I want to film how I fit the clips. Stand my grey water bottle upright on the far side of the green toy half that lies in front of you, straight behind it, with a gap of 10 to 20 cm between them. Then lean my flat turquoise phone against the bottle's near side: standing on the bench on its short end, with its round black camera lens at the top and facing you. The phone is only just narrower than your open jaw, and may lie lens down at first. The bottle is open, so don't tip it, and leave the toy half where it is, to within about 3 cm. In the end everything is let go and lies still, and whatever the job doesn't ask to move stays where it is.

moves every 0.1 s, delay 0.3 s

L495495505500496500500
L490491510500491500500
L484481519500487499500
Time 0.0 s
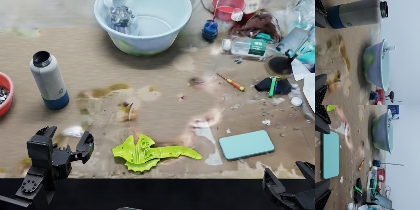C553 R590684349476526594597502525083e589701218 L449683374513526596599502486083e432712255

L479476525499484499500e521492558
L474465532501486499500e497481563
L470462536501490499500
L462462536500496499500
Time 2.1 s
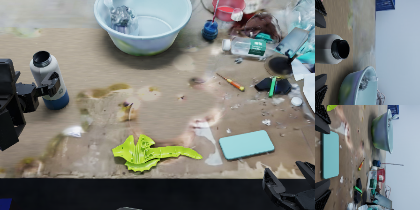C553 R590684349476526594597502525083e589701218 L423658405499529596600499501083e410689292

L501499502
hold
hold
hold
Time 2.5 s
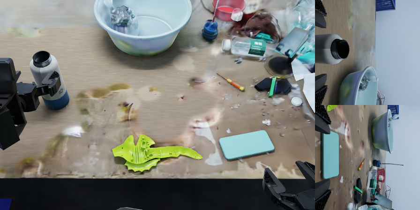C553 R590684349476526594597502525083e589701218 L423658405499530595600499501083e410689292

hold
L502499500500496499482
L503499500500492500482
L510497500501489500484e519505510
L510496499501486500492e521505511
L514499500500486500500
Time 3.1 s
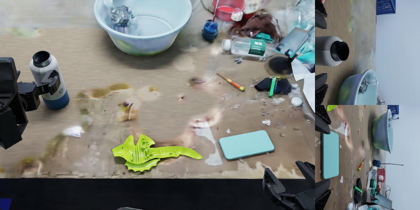C553 R590684349476526594597502525083e589701218 L422658405494530595600499506076e413689294

L514497501501486500500
L512497501501490500500e511500507
L508498500500494500500e498497502
L502501500
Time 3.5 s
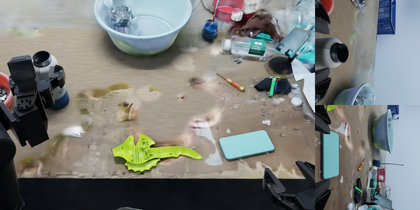C553 R590684349476526594597502525083e589701218 L424657405473529592596500528064e422691298

L503500500
hold
hold
L499502504500500500518
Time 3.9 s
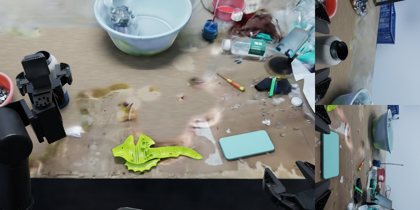C553 R590684349476526594597502525083e589701218 L427657405466529589593500536064e425691300

L497504509500500500518
L493507516500500500515
L491509521500500500507e485494498
L488513524e486493499
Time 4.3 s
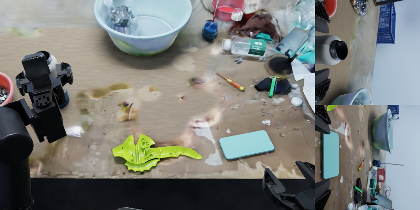C553 R590684349476526594597502525083e589701218 L427657406466529590593500536071e424690300

L488514527
L489515525
L490515522
L493516515
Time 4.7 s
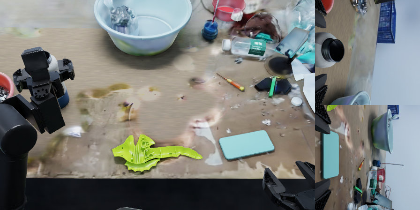C553 R590684349476526594597502525083e589701218 L423661415466529590594499535083e420688300

L496515509
L498513504
L499511502
L499506501
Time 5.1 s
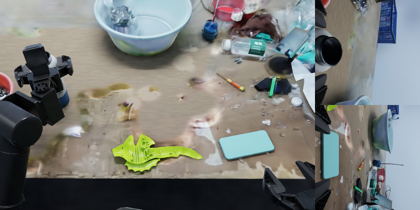C553 R590684349476526594597502525083e589701218 L420667423466528590593499536083e418687300

L500504500
L499502500500500500482
L500502500500500500482
L500502500500500500484
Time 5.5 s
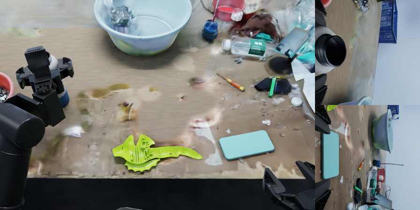C553 R590684349476526594597502525083e589701218 L419670424466529590593499536083e418688299

L500502500500500500485
L500502500499500500485
L500502499499500500485
L500502499
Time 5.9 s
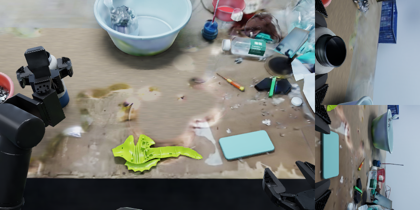C553 R590684349476526594597502525083e589701218 L419670424466528590593499536079e418688299

L500502500
L500502500
L500502500
L500502499
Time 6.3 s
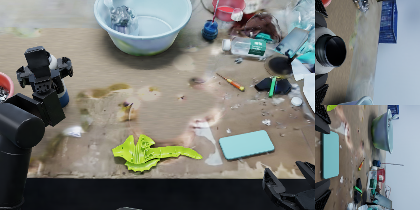C553 R590684349476526594597502525083e589701218 L419670424466529590593499535079e418687300

L500502499
L500502500
L499502500
L500502500
L500497500
L500491500
L502479500
L504466501
L520464504503504499490
L535471505502508499490
L549484506501511500490
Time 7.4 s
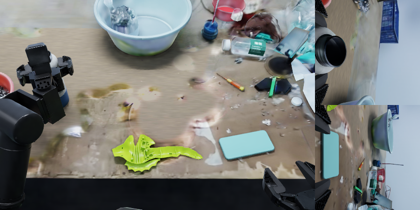C553 R590684349476526594597502525083e589701218 L420667424466531589594501535079e419685302

L554490507502512500490
L556495507501513500490
L556494506501513499490
L555494506501512499490
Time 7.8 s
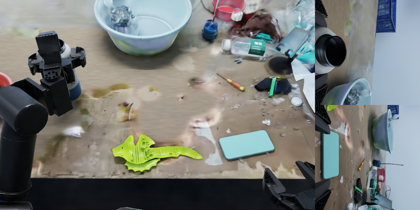C553 R590684349476526594597502525083e589701218 L435659426477530593597500524079e423682307

L555495506501512500490
L555494507502512500490
L554493507502512499490
L555494506501512499490
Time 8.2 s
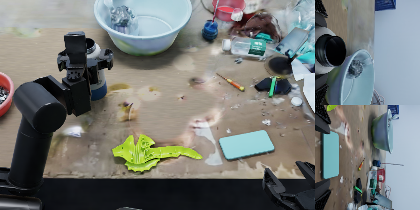C553 R590684349476526594597502525083e589701218 L458659428494530595600500506079e428680310

L555494506501512500490
L555493507501512500490e507484511
L554493507501512500490e506482512
L548497506502511500490
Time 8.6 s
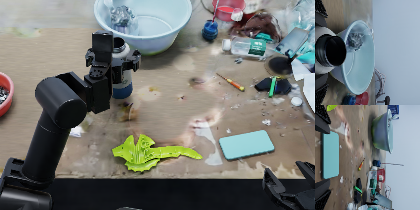C553 R590684349476526594597502525083e589701218 L481659430512530595599499488079e433677314

L544502505502509500490
L531510503501505500490
L520514502
L510512501e495499499
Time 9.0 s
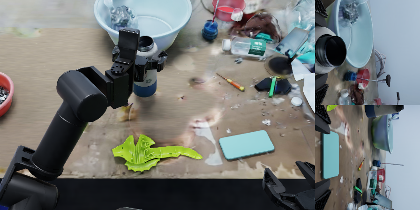C553 R590684349476526594597502525083e589701218 L502660432527530592596500472079e437672317

L507509500e491497500
hold
L499495501
L500493500
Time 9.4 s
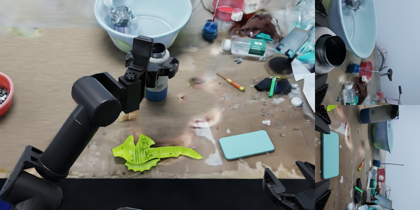C553 R590684349476526594597502525083e589701218 L510667432530530591595499469079e438673317

L500493501
L500493501
L500493500
L500493500
L500493500
L500494501
L500494501
L500494501
L500495501
L500495501
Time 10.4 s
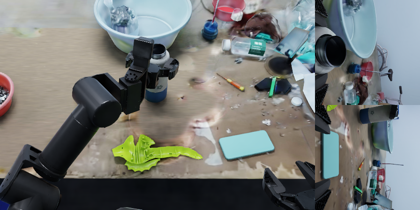C553 R590684349476526594597502525083e589701218 L510667433530530591595500469079e437672317

L500496500
L500495500
L500496500
L500496501
L500496501
L500496501
L500496500
L500496500
L500496500
L500497501
L500497501
L500500500
L500504500
L500509500
L500512500e492500498
L500510500e492498499
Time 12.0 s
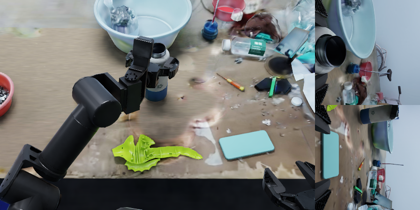C553 R590684349476526594597502525083e589701218 L510666433530529591595500469079e437672317

L499506500
L499504500
L500504500
L500504500
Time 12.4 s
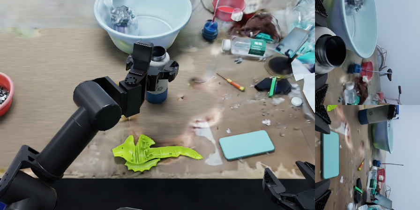C553 R590684349476526594597502525083e589701218 L510669433530529591595499469079e435672317

L500504500
L499504500
L499504500
L500503499
L500503499
L500504500
L500504500
L500503499
L500503499
L500504499
L500503499499501500514
L500503499
L500503499
L500503500
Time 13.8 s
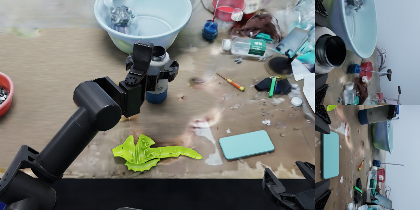C553 R590684349476526594597502525083e589701218 L510669433530528591595499469079e435672317

L499497498
L498490496e492491502
L494482485e485492500
L492480476
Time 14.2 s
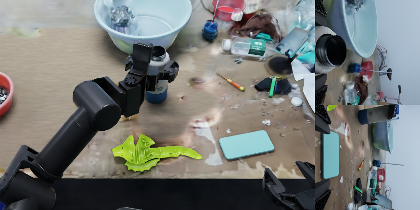C553 R590684349476526594597502525083e589701218 L510670433531529591595499468082e435672317

L490480464498504502500
L486481456496508503500
L483483456492517506500
L484487458488525509500
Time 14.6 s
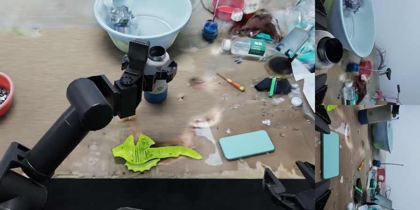C553 R590684349476526594597502525083e589701218 L508662425531530590594500467082e429669317

L479481457489526509500
L478480453490525508500
L477481451493521505500
L478481450496517502500
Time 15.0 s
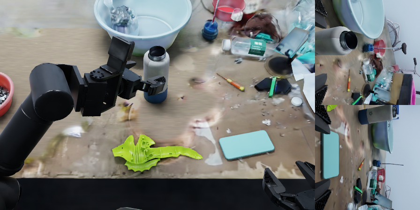C553 R590684349476526594597502525083e589701218 L503658405552546572580502440082e416660315

L480484451499512499500
L481485453501507496500e461493466
L485491461503503495500e463497463
L486496470504501497500
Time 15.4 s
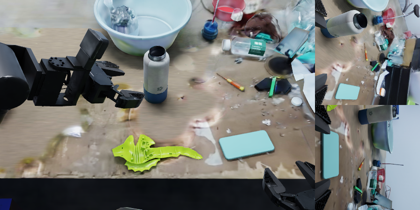C553 R590684349476526594597502525083e589701218 L494650384568555549558499419082e403648310

L492499479502500498500
L494499487501500498500
L497501494
L498502499
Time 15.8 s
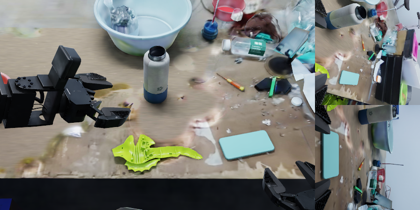C553 R590684349476526594597502525083e589701218 L489645369574548548554500416082e391648298

hold
hold
hold
hold
